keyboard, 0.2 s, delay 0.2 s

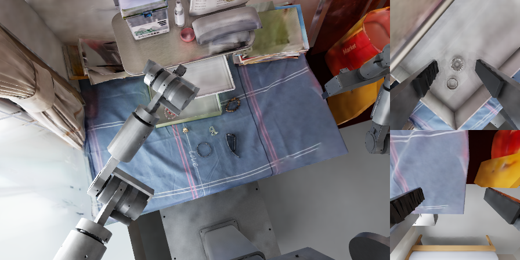R 518 997 345, 1 100 0, 95 -1 30, 96. L -44 965 365, 18 94 29, 85 0 -53, 59. Camera 1198, 0 98 20, 100 0 0

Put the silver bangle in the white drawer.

L> z11
